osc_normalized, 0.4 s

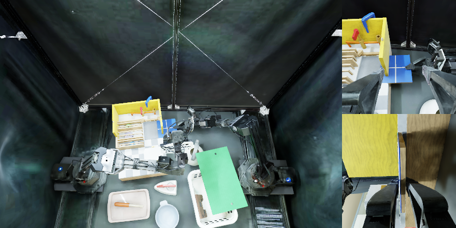R 263 -7 86, -15 99 0, 0 0 -100, 8. L 161 1 262, 90 14 -42, 16 -99 0, 59. Camera -218 11 1244, 44 0 -90, 2 -100 0

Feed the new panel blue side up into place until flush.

[-0.033, 0.205, 0.009, -0.003, -0.001, -0.006, 1.00, 0.000, 0.000, 0.000, 0.000, 0.000, 0.000, -0.99]
